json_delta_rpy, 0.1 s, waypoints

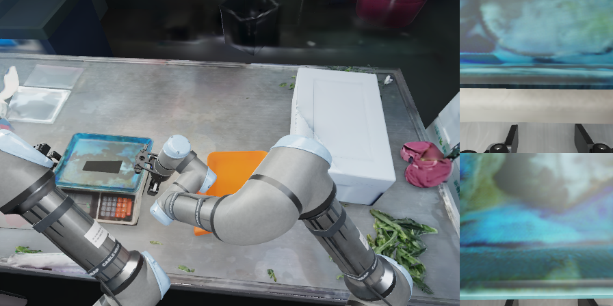R 495 309 14, 3 49 -87, 100 -8 -1, 59. L 518 651 19, -4 -51 -86, -100 7 0, 58. Camera 2 -32 956, 56 4 -83, 3 -100 -3

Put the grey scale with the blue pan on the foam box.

{"right": {"position": {"x": -0.8, "y": 7.6, "z": 15.7}, "rotation": {"roll": 1.1, "pitch": -1.0, "yaw": 0.1}}, "left": {"position": {"x": 0.7, "y": -3.5, "z": 5.7}, "rotation": {"roll": -0.5, "pitch": 0.1, "yaw": -0.3}, "grip": 0.67}}
